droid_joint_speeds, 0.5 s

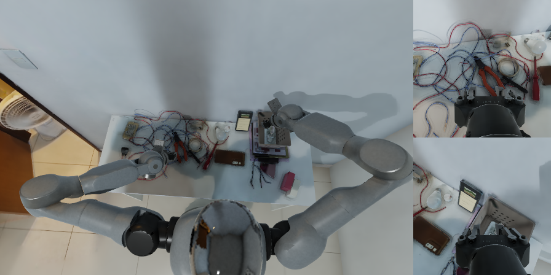R joints 63 54 -120 102 123 -37 11, 546 -232 201, 35 6 -94, 51 -85 14, 37. L joints 128 11 -63 -134 -120 22 -48, 380 248 128, 46 -9 -88, -17 -99 1, 47. Camera 26 38 1255, 37 2 -93, 7 -100 0

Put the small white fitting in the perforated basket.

[-0.01, 0.33, -0.09, -0.12, -1.08, 0.35, -1.02, 0.63, 0.00, 0.00, 0.00, 0.00, 0.00, 0.00, 0.00, 0.53]
